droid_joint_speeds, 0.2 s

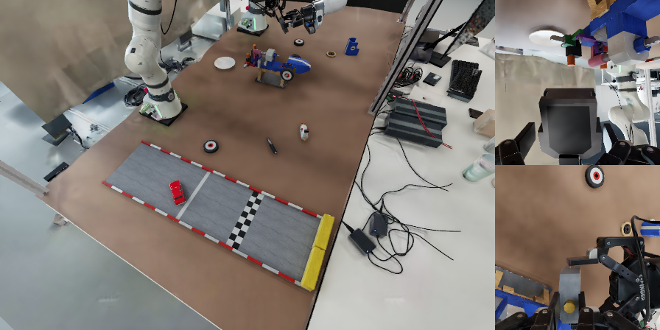R joints 28 23 42 -101 -45 136 -35, 340 131 302, 40 28 -87, 68 56 48, 24. L joints -9 26 -14 -108 -54 82 -39, 352 138 275, -76 -61 -24, 62 -78 4, 79. Camera 846 -1128 869, -28 48 -83, 87 49 -2

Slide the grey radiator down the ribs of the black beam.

[0.00, 0.00, 0.00, 0.00, 0.00, 0.00, 0.00, 1.00, 0.00, 0.00, 0.00, 0.00, 0.00, 0.00, 0.00, 0.09]
